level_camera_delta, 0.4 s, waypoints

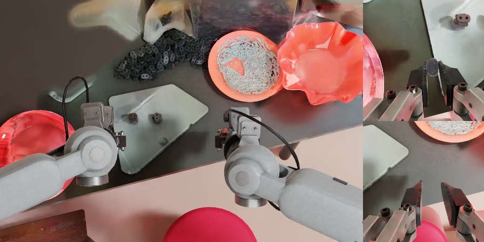R 115 1248 388, 0 87 49, 100 0 1, 26. L -166 1292 380, -1 94 33, 100 0 4, 13. Camera 1376, 0 95 31, 100 0 0

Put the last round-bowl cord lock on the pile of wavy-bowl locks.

R500500500500500500501 L587510536501517500495
